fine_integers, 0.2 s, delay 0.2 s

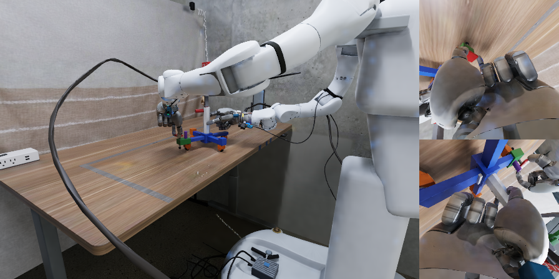R 551 13 115, 53 73 -43, -81 59 -1, 28, tips -50 -143 233, -47 -180 234, -20 -142 134, 1 -143 131, 21 -149 123. L 611 169 80, 0 1 -100, 93 -37 0, 27, tips -65 147 218, -65 185 220, -32 149 122, -11 151 120, 9 157 112. Camera -16 916 329, 50 -82 -27, -85 -52 0
55113,1340,11543,-9407,18435,5843,2830,-4962,-14308,23329,-4678,-17965,23351,-1992,-14227,13416,115,-14289,13079,2089,-14872,12350,61078,16916,7981,-25905,-17656,-29,2695,-6499,14726,21843,-6512,18497,21957,-3163,14884,12224,-1066,15058,11974,904,15655,11243

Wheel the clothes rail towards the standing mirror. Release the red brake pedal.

54749,1361,10522,-9478,18677,5882,30,-4961,-14306,23330,-4678,-17965,23351,-1993,-14228,13415,115,-14290,13077,2089,-14872,12349,61193,16961,8137,-25905,-17656,-29,4254,-6796,14110,21972,-6733,19077,22043,-3163,14884,12224,-1066,15059,11973,904,15655,11242
